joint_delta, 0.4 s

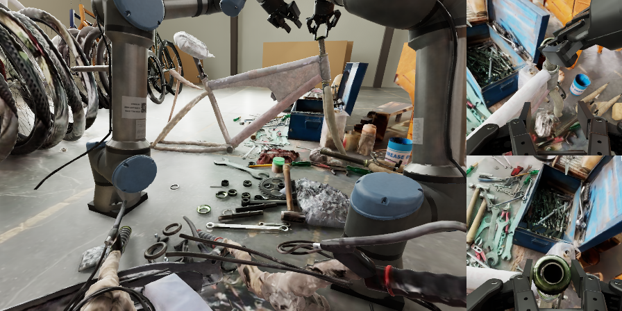R joints -56 -106 -56 -70 71 2, 720 -168 574, 66 5 -75, 33 -92 23, 44. L joints -110 -100 -68 -50 71 -1, 598 -70 596, 58 -56 -59, -56 -80 20, 54. Camera -500 -259 477, 85 36 -38, 38 -92 0

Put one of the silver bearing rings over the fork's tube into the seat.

R496512460530502497460 L500500500500500500501
